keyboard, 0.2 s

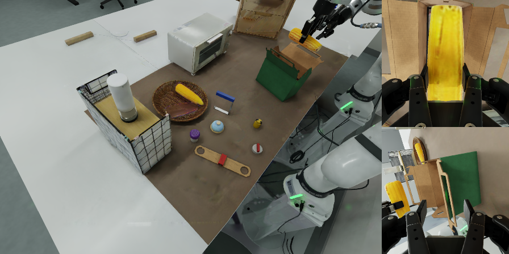R 722 470 978, -74 50 -45, 50 86 11, 56. L 548 416 807, -2 100 0, -78 -2 -62, 45. Camera 716, 5 82 57, 100 -6 0

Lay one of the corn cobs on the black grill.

R> d9 f3 w7 i1 q2 j4 x1 L> d8 f14 w4 e1 x40
